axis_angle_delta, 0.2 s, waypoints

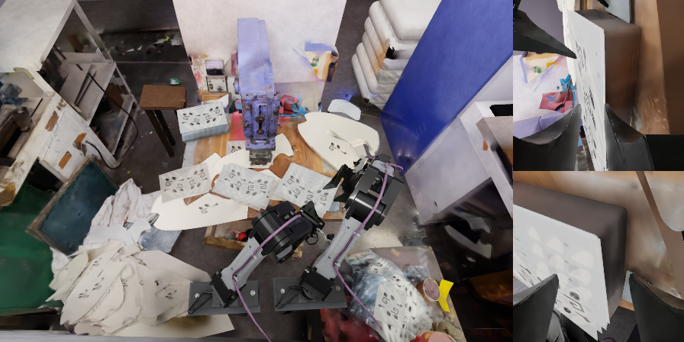R 351 -278 37, 32 48 -82, -48 -66 -58, 69. L 289 -184 56, 66 -68 -33, -27 19 -94, 22. Camera -93 26 1014, 50 -1 -87, -5 -100 -2

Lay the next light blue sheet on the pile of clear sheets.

right position: -1.7 0.5 0.0; rotation: -0.79 0.45 0.42 3.5; gripper: 6.8
left position: 0.0 0.0 0.0; gripper: 2.1
